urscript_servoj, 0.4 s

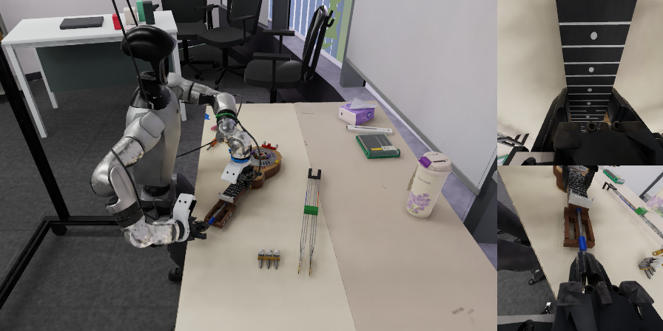R joints 40 -85 17 10 32 -59 17, 148 -245 37, 58 64 -51, 81 -51 29, 3. L joints -88 6 -84 10 -6 61 -68, 246 -60 26, 0 -1 -100, -89 46 0, 44. Camera 257 -963 768, 1 81 -59, 100 -2 0
servoj([0.6939, -1.4879, 0.3035, 0.1795, 0.5608, -1.0240, 0.2942]) # right
rq_move(247) # right
servoj([-1.5428, 0.1092, -1.4625, 0.1724, -0.1039, 1.0594, -1.1819]) # left
rq_move(117) # left

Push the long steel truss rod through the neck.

servoj([0.6641, -1.5357, 0.2951, -0.0509, 0.4998, -0.8188, 0.1675]) # right
rq_move(251) # right
rq_move(165) # left
